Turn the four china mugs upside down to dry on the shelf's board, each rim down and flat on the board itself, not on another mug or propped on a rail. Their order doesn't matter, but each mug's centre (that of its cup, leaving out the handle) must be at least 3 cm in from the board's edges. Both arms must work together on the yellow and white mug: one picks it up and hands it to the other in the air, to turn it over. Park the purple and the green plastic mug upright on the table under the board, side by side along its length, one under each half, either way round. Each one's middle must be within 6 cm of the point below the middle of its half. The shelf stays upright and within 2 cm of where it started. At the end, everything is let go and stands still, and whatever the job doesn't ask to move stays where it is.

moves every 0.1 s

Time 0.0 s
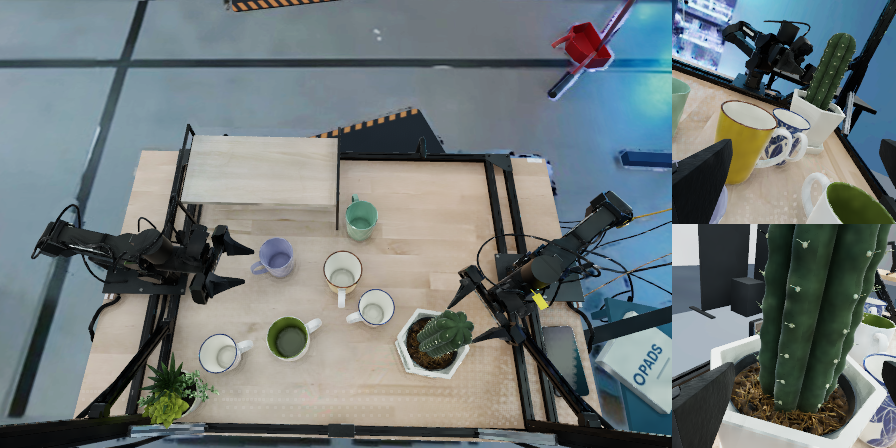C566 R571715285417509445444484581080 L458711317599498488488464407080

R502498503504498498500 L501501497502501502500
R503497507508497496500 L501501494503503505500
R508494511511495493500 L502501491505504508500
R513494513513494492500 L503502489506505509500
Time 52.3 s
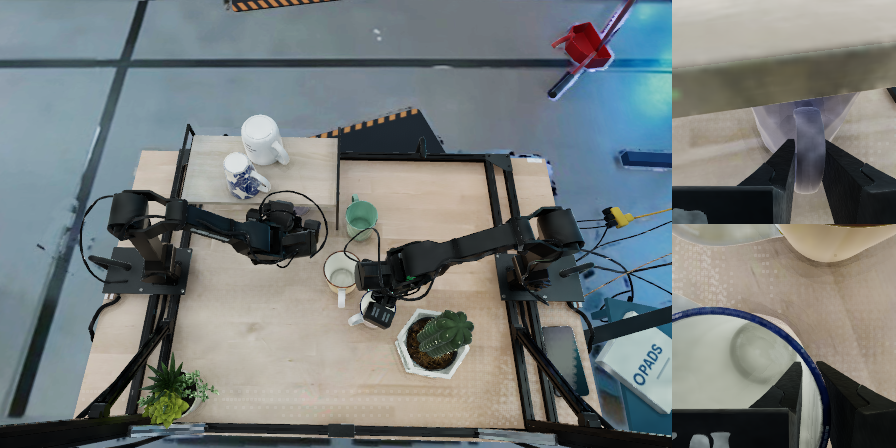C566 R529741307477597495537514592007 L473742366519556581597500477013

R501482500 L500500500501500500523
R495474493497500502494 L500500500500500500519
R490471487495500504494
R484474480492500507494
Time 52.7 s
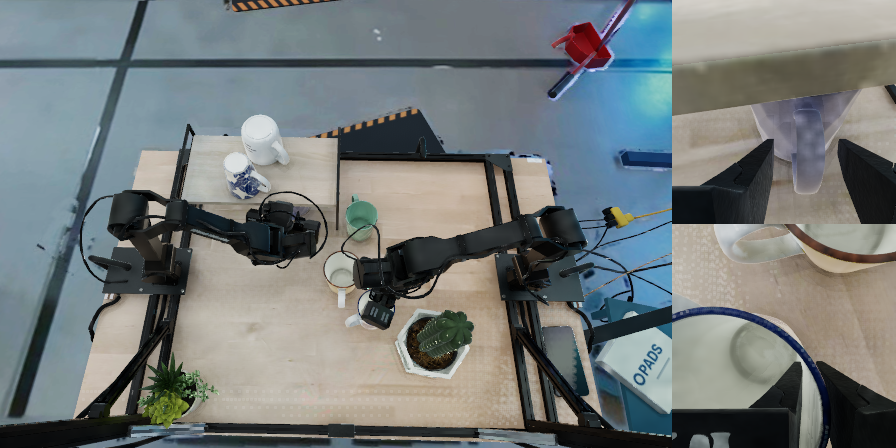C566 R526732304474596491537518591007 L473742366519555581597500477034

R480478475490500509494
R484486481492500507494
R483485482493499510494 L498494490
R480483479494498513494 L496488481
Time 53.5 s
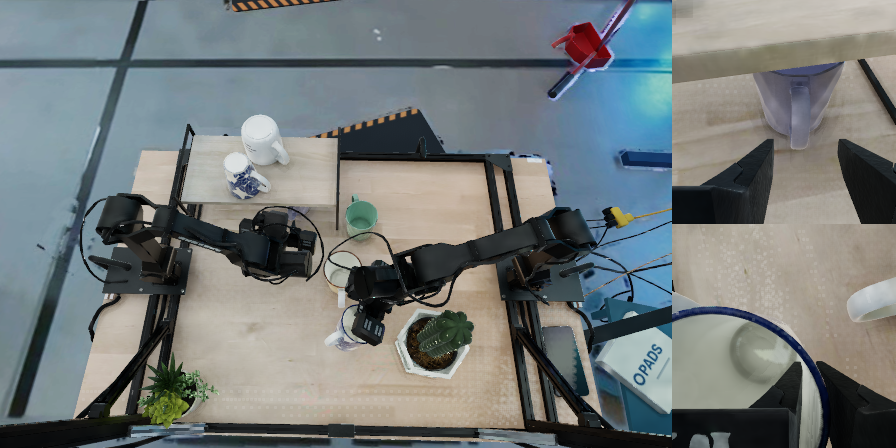C566 R514721292449583479525538589007 L471735354519556581597500477034

R490486504504499514494 L499480475495500494506
R490485509507499516494 L504476475491500487506
R493489509506500512494 L504482483493500489500
R493489511507501511494 L504484486492500489500
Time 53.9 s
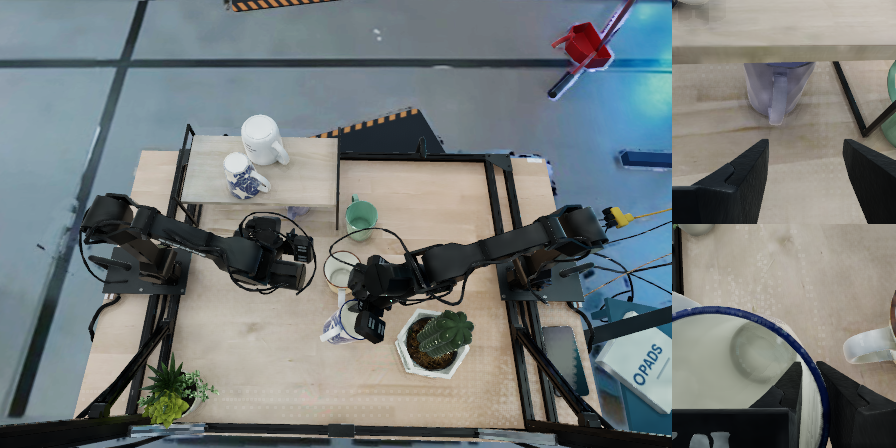C566 R511717295435575484518535592007 L472727346527560575596484478040

R491487516510502514494 L506482485490501487500
R487484522512503517494 L507478481488501484506
R486484524512503517494 L507477481488501483506
R485484525513503516494 L507476481488501483500
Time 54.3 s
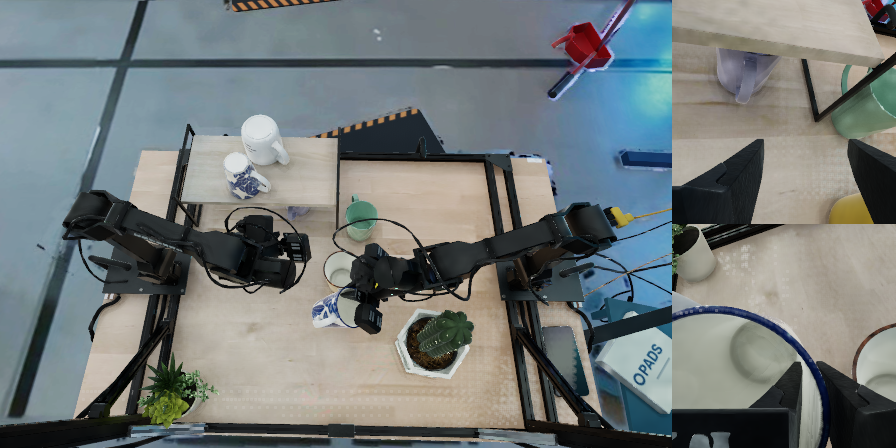C566 R505712303421561497514523596007 L476718339542563565590461481045

R485484526513503516494 L507476481488500484500
R488484527514504515494 L507476481488500484500
R492483527514505515494 L507476482488500483500
R499482526515505514494 L507476482488501484500
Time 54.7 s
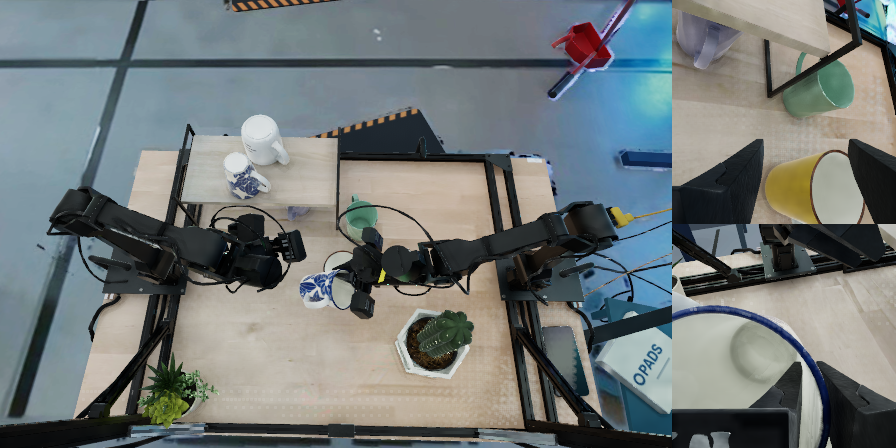C566 R501707313410543511515506599007 L479708331556562555578439488045

R504481525515505513494 L507475483488501484500
R511480523515506513494 L507475483487501484500
R515481521515506513494 L507475483487501483500
R517480521515506513494 L508474483487500484500
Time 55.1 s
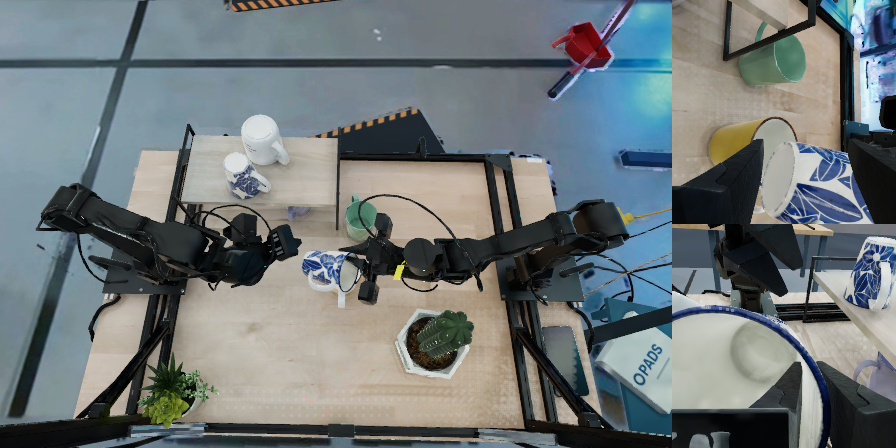C566 R505700322406523524521488597007 L483698324570556544562422500045

R517480520515506512494 L508474483487500484500
R516480521515507513494 L508473483487501484500
R515481519515507513494 L508472483487501484500
R509488512509504508494 L505483489492500491500
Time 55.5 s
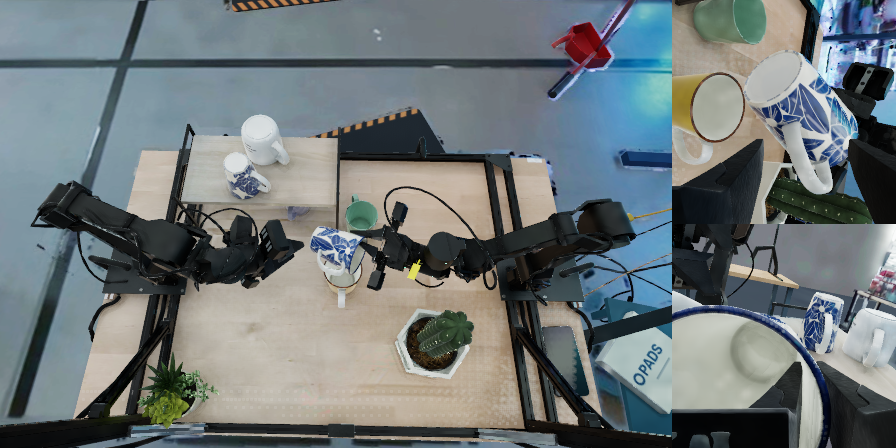C566 R510693330406501533532473591007 L487687317581546535544411514045

R508489509507503506494 L505485492493500492500
R508489510507503506494 L506484491493501492500
R508489510508504507494 L507483490492500491500
R506491506505502505494 L504489494495500494500
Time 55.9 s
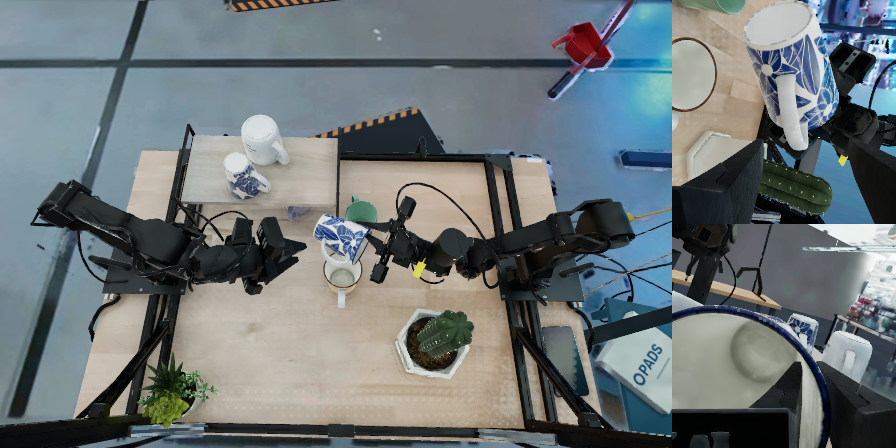C566 R513689333407491536537467587007 L489681313586540531535409522045

R505494504504502504494 L506494497497500496500
R504494504503502503494 L509496499497500497500
R504494504503501503494 L509498499497500498500
R504496503503501503494 L508498500498500498500
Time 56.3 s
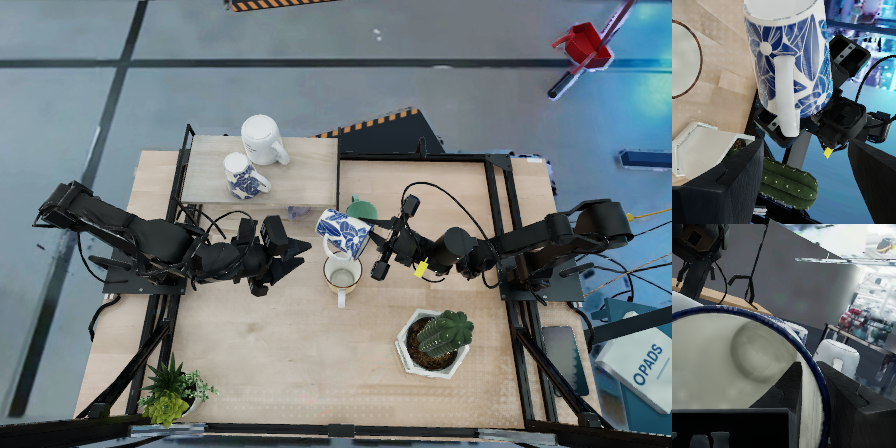C566 R514688335408486538540464584007 L492679313588538529531408525045

R503496503502501503494 L506499499499500498500
R502496502 L505499499499500498500
R502496502502501501494 L505499499498500499500
R503497502502501502494 L505499499498500499500
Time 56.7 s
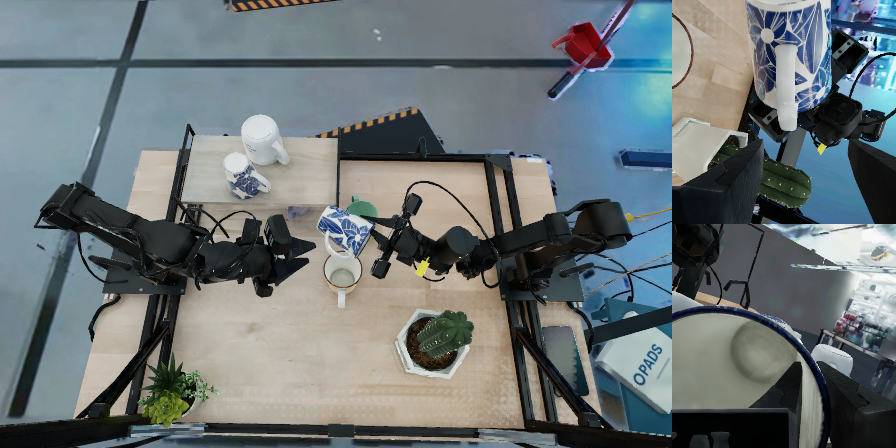C566 R515687335409483538542463583007 L494679312589536529529408527045

R503496502502501502494 L505499499
R502497501 L503499500
R501498500
R501498500
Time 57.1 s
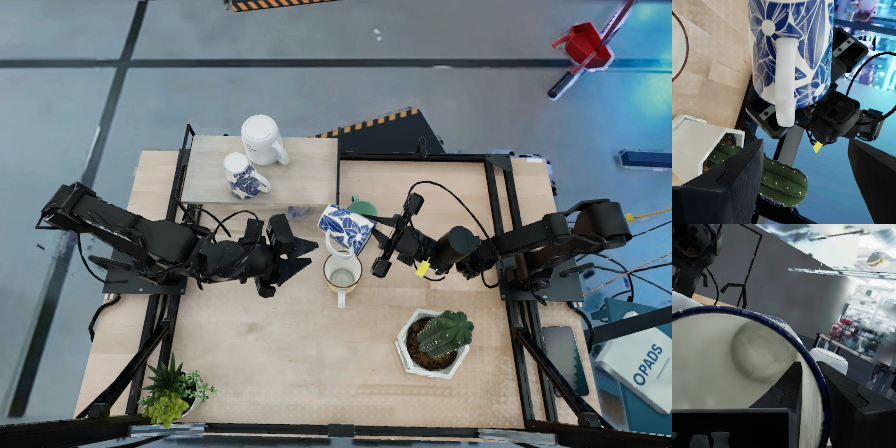C566 R515686336409482538543462582007 L495678312589536528528408528045

R501498500
R501498501
R500498500
R500497500
hold
R501498500
R501498500
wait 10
L508506498502500497500
L515512497504500495500
L524515499504499496500
L530515503503499497500
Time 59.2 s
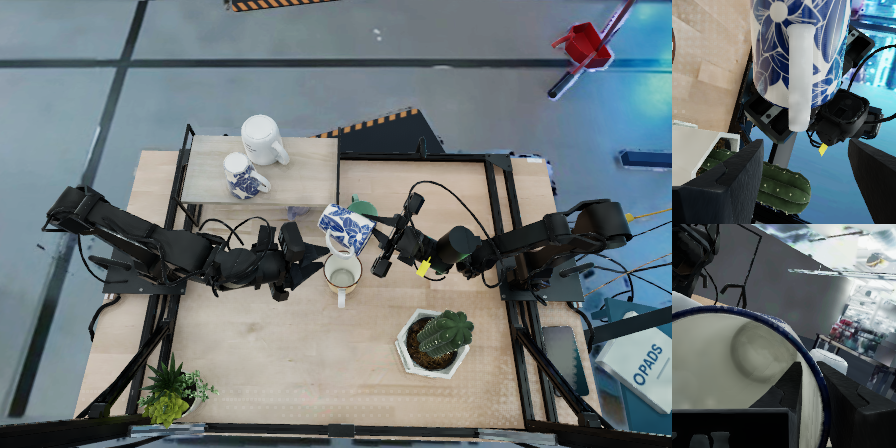C566 R515686336410481538543462582007 L502683312590530530523406524045

L521510504
L517507504
L519506505
L519506506
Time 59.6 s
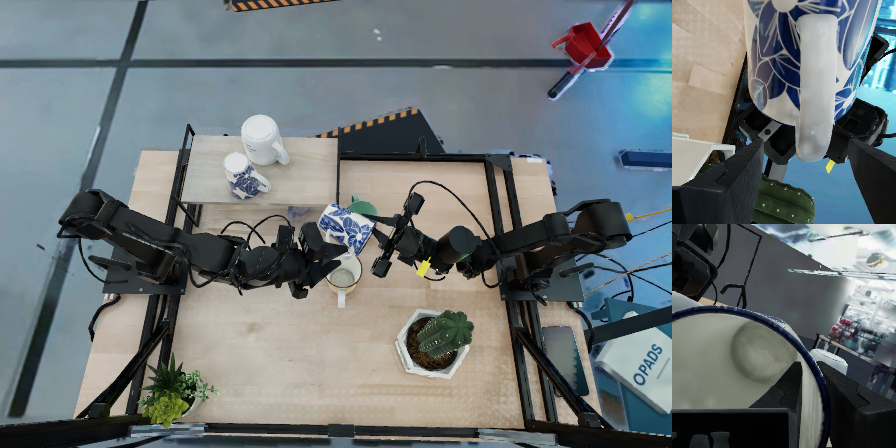C566 R515686336410481538543462582007 L510687314591529531523405524045

L515504505
L507501502500500500460
L502500500500500500460
L500499500501500500468
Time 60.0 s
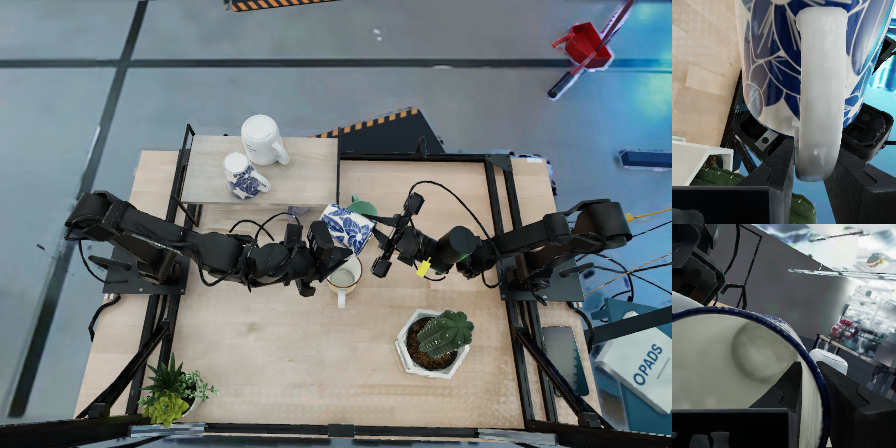C566 R515686336410481538543462582007 L513687315591529531523405524013

L500499500500500499487
L500500500500500500488
L500500500500500500488
R500499500500500500528
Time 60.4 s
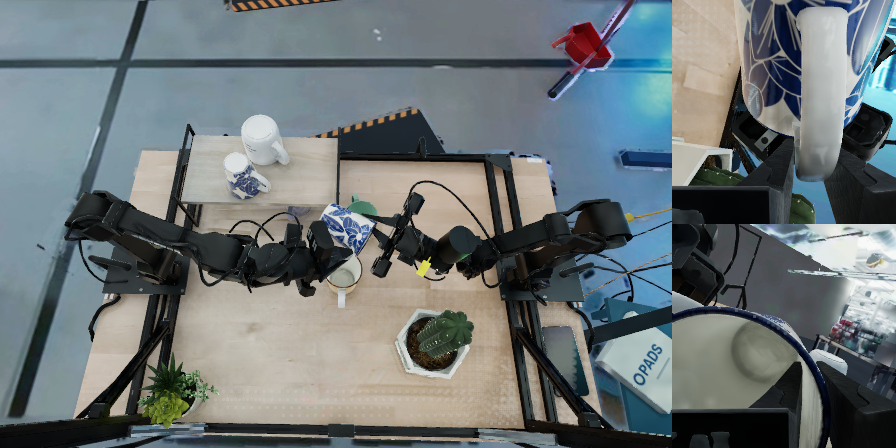C566 R515686336410481538543463582010 L513687315591529531522405523013

R500500500500500500528
R500499500500500501521
hold
R509505495
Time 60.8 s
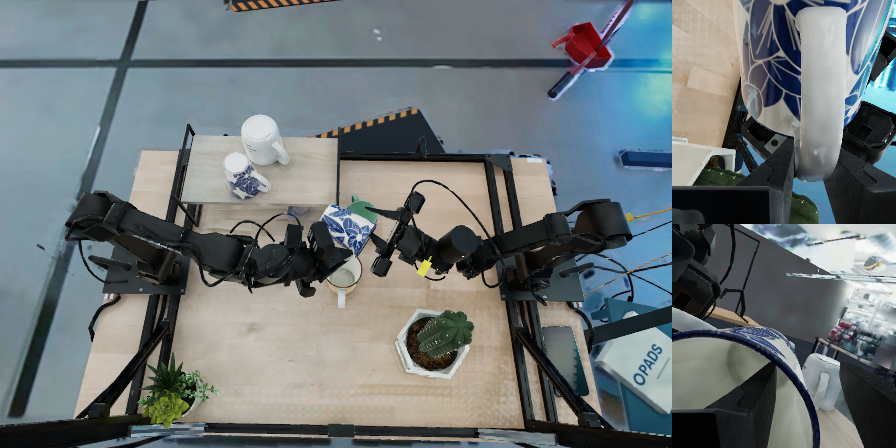C566 R516685336410480538543463582034 L513688315590530531523406523013

R519507491
R527510487 L495499505501500501490
R529510485 L489500511503500502490
R518507491 L489503514505499504490
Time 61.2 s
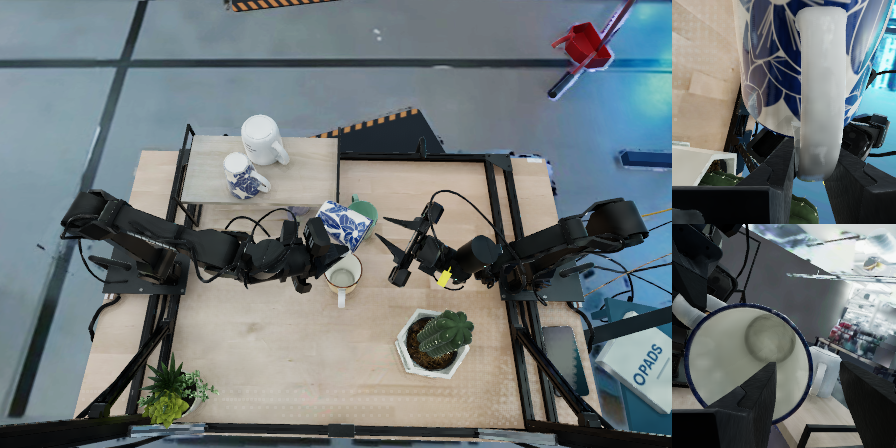C566 R526687331410479538543463582034 L511688317590530531525405521013

R506503497 L493504514507499505490
L495504515508499507490
L496504516509499508490
L497505517511499509490
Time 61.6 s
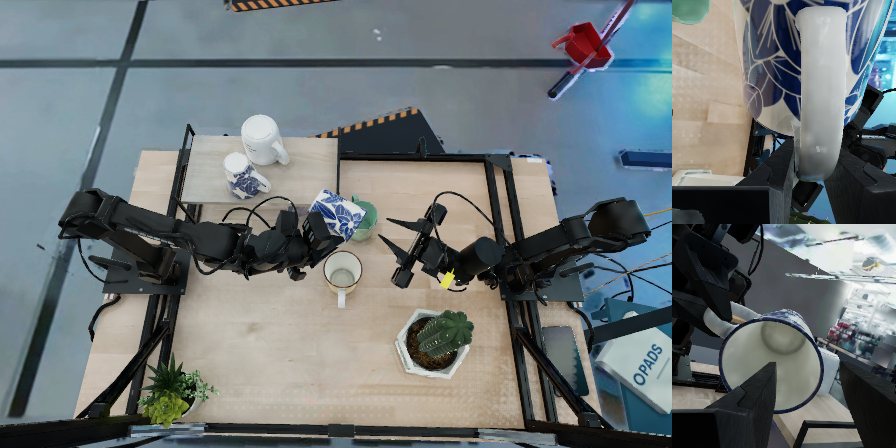C566 R526687331410479539544463582034 L508690323586535536534406511013

L497505517511499509490
L496506520513498510490
L495506521514498511490
L494506524515497512490
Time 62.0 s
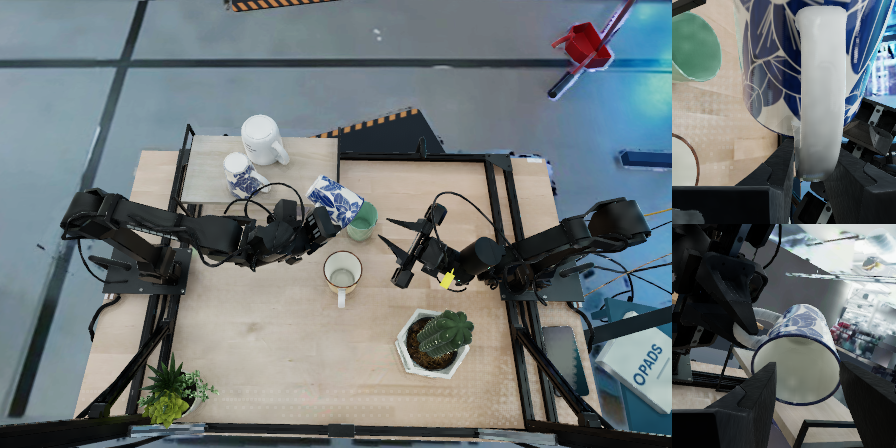C566 R526687331410480538544463582034 L506692332580540544546412495013

L492507525515497513490
L492508525515498514490
L492508525515499515490
L492509525514499516490
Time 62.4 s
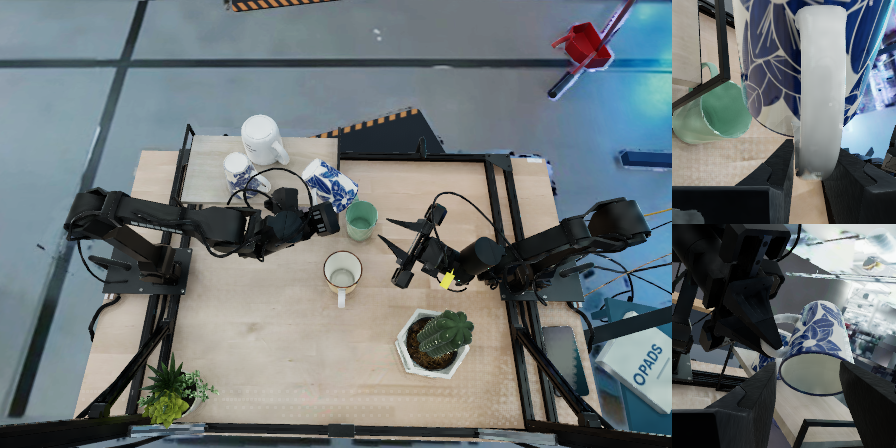C566 R526688331410480538543463582034 L503695342571545554563425480013

L491510525514499517490
L489512525512500518490
L488514524511500519490
L485514524509499519490
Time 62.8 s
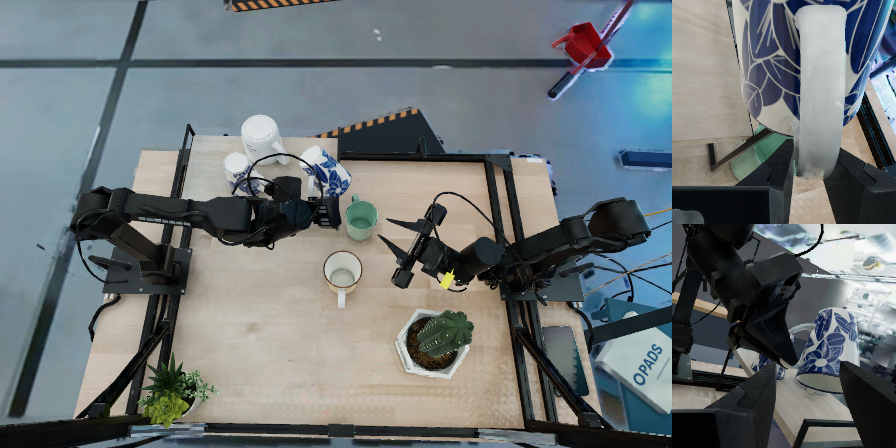C566 R526688331410480538543463582034 L498700352559552562579447470013

L483514523508498519490
L481512522508498519490
L481512521507499520490
L484510518507500519490
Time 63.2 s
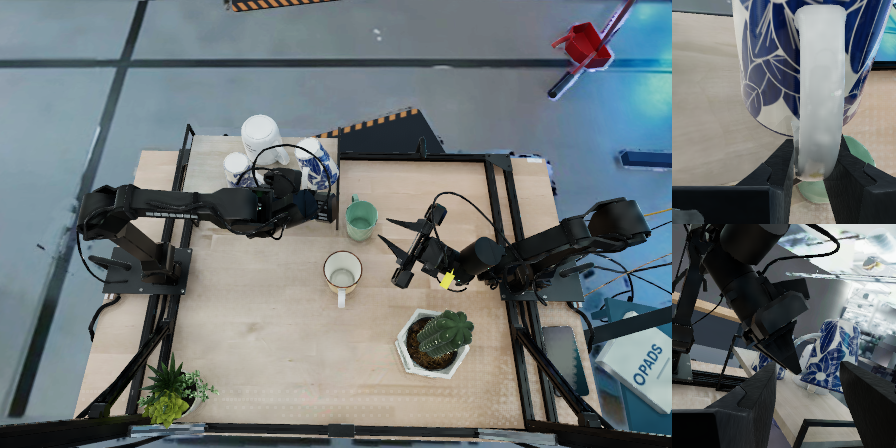C566 R526688331410480538543463582034 L490704361543559568590472467013

L486510515506501517490
L488510513506501515490
L490510511505502514490
L494507507503501509490
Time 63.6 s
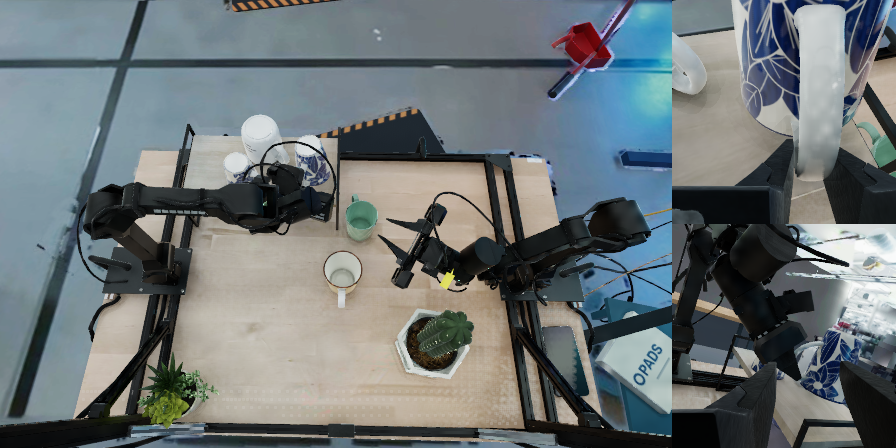C566 R526688331410480538543463582034 L485708366533562571593493463013

L496508504502500505490
L498509502501500503490
L498510502501500503490
L498507502
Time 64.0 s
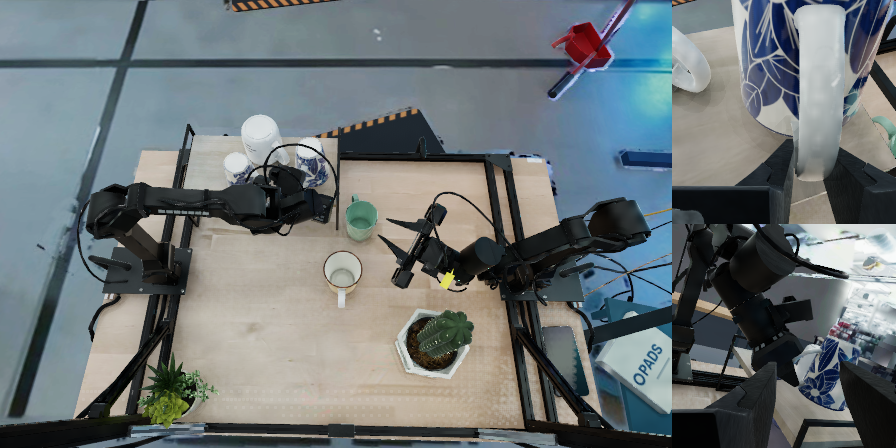C566 R526688331410480538543463582034 L484711366531563572593497463013

L498506502501500502490
L498505502
L499505501501500502490
L499506501
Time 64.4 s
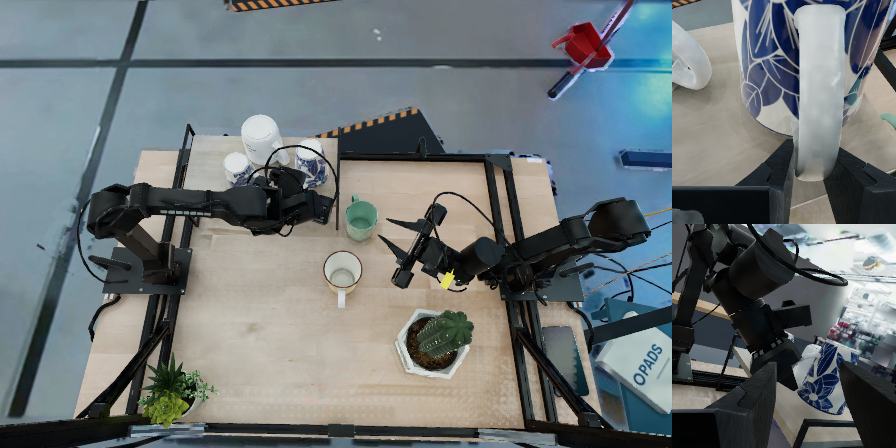C566 R526688331410480538543463582034 L483713367530563572593499463013

L499505502501500502490
L499503501
L499501501
hold
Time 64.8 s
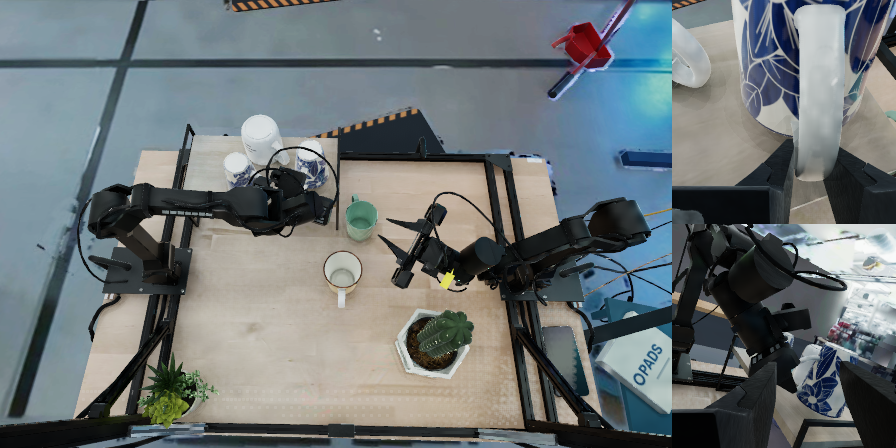C566 R526688331410480538543463582034 L483714367529563572593500463013

hold
L499503500
L498505500501500501490
L498506500
L499503500
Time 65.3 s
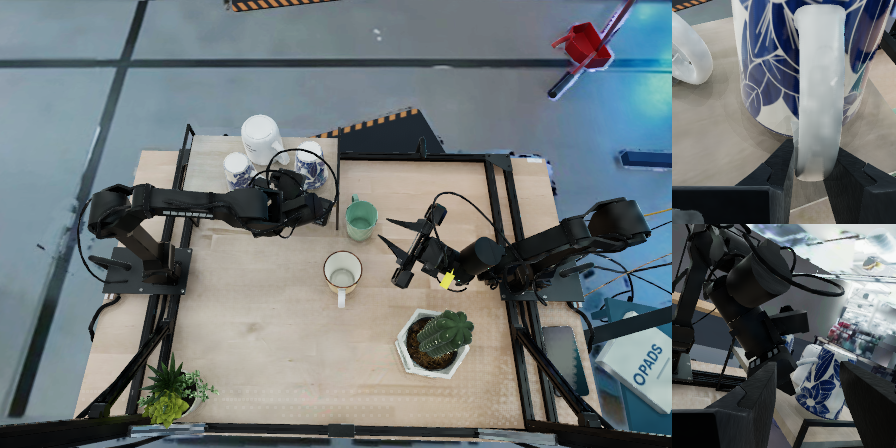C566 R526688331410480538543463582034 L483715367529562573593501463013

L500503500
L500504500
L500506500
L500504500
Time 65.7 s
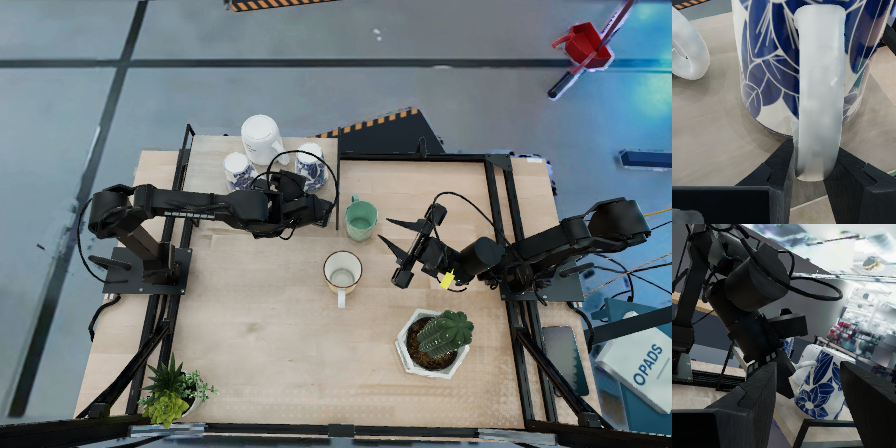C566 R526688331410480538543463582034 L483717367529562573593501463013

L499505500
L500505500
L500505500
L500504500
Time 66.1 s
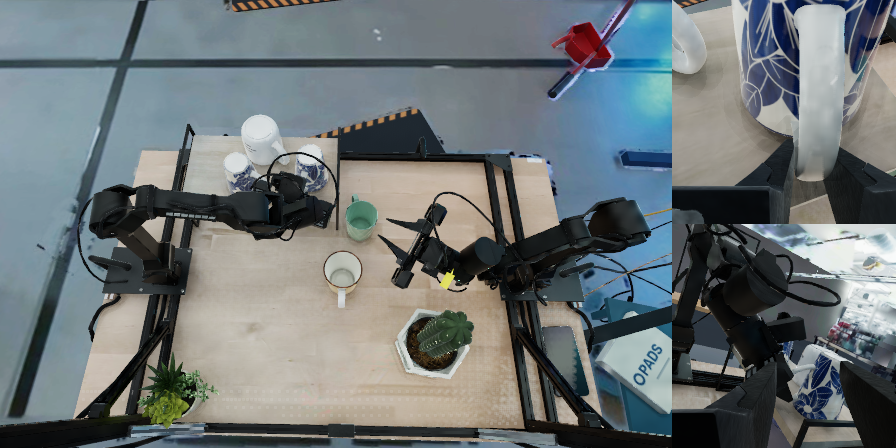C566 R526688331410480538543463582034 L483718367529562573593501463013

L499505500
L500505500
L500506500
L500505500
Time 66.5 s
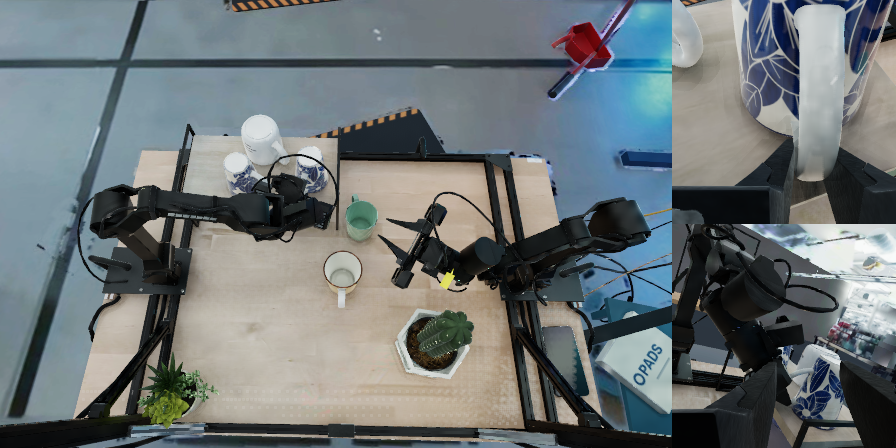C566 R526688331410480538543463582034 L483720367529562573593501463013

L499504500
L499506500
L499507499
L500500500500500500490
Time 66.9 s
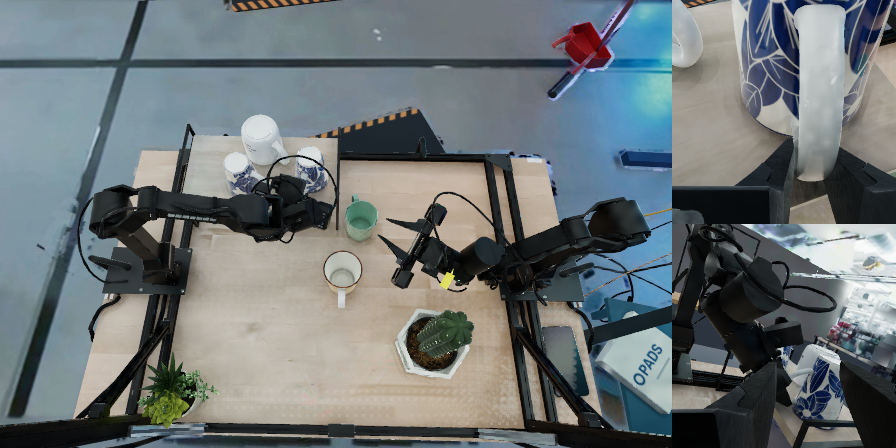C566 R526688331410480538543463582034 L483720367530561574593500463013

L500500500
hold
L500502500
L500502500
R497505501497499496500 L499502500500500500522
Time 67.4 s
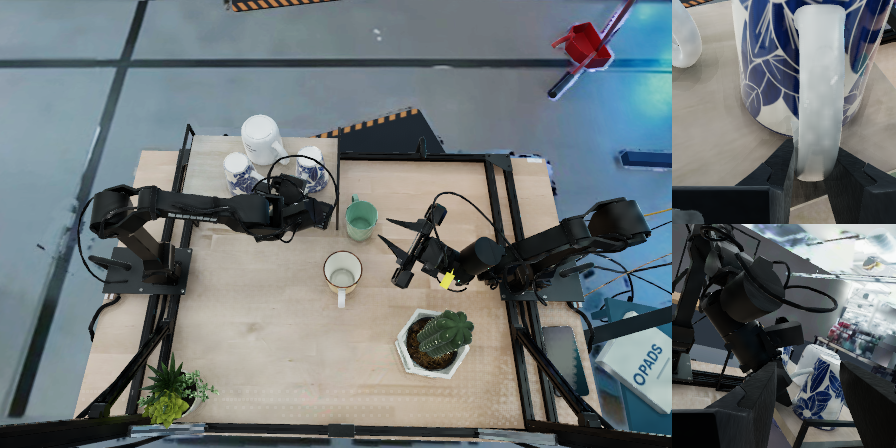C566 R526688331410481538543463582034 L483720367529561573593500463014

R494507502493499493500 L500502499500500500522
R491512502490499488500 L499502500500500500518
R490513502489499486500
R491514503488500485500 L496493489
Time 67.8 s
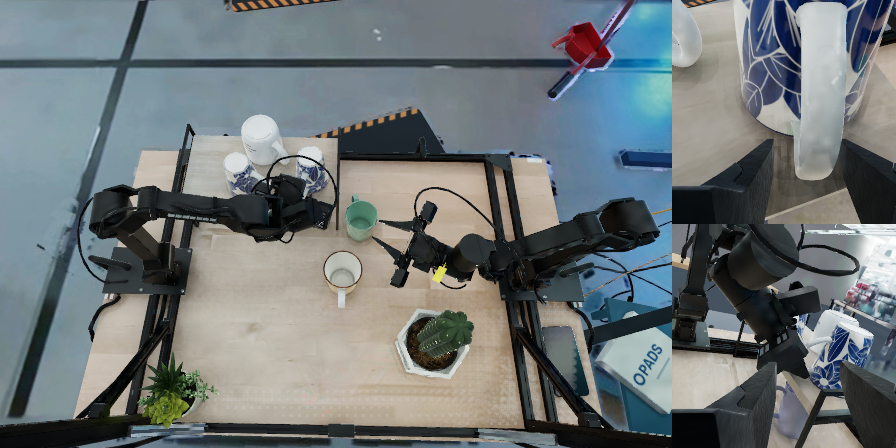C566 R523693332408502539537467587034 L483720367530561574593499463034

R491514502487500485500 L492485478
R493513501488499486500 L489479473
R495511500490499488500 L487478474
R496509500491499489500 L488477474
